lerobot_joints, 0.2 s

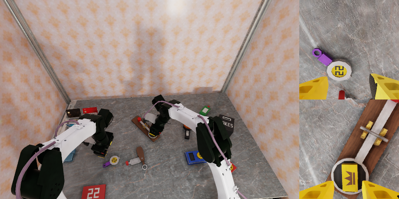R joints 27 128 106 -52 -18 -38, 416 -34 62, 7 38 -92, 93 -37 -8, 31. L joints -13 101 73 -62 0 -88, 305 216 84, 0 0 -100, 95 -30 0, 46. Camera -49 8 800, 69 -3 -72, -6 -100 -1
{"right_j1.pos": 26.8, "right_j2.pos": 128.4, "right_j3.pos": 105.7, "right_j4.pos": -52.1, "right_j5.pos": -17.5, "right_j6.pos": -38.2, "right_grip.pos": 34, "left_j1.pos": -12.9, "left_j2.pos": 101.3, "left_j3.pos": 73.5, "left_j4.pos": -61.9, "left_j5.pos": -0.3, "left_j6.pos": -88.4, "left_grip.pos": 49}

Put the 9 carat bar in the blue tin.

{"right_j1.pos": 26.8, "right_j2.pos": 127.6, "right_j3.pos": 108.1, "right_j4.pos": -54.9, "right_j5.pos": -17.6, "right_j6.pos": -38.3, "right_grip.pos": 34, "left_j1.pos": -12.9, "left_j2.pos": 101.3, "left_j3.pos": 73.5, "left_j4.pos": -61.9, "left_j5.pos": -0.3, "left_j6.pos": -88.4, "left_grip.pos": 49}
